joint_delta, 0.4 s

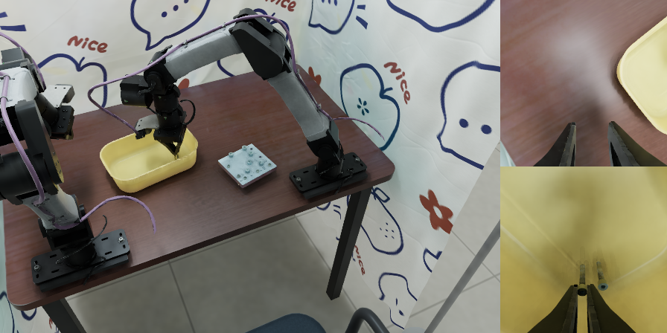R joints 57 123 95 -62 0 -4, 218 30 54, 0 -1 -100, 88 -47 0, 7. L joints 0 66 53 -56 11 25, 252 276 164, 37 -20 -91, -47 -88 0, 24. Camera -623 190 828, 64 -29 -71, -41 -91 0

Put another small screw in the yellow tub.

R504499496502496512495 L500500500500500500501
